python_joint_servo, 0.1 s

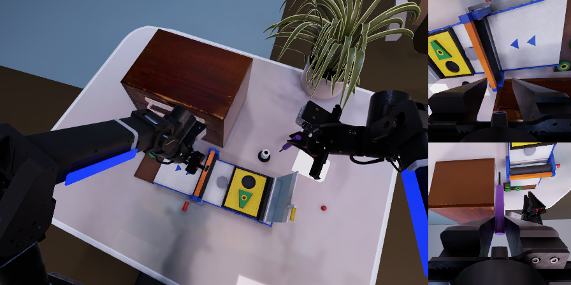R joints 2 126 120 -65 -45 -73, 484 -121 308, 11 73 -68, -99 15 1, 13. L joints -17 117 76 -29 11 -3, 404 122 153, 17 -21 -96, 27 95 -16, 40. Camera 225 -25 803, 36 14 -92, 32 -95 -2
right.servo_j([0.042, 2.192, 2.089, -1.135, -0.781, -1.277])
right.gripper.move(0.013)
left.servo_j([-0.298, 2.035, 1.323, -0.500, 0.185, -0.050])
left.gripper.move(0.040)

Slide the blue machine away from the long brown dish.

right.gripper.move(0.000)
left.servo_j([-0.455, 2.101, 1.407, -0.550, -0.044, -0.391])
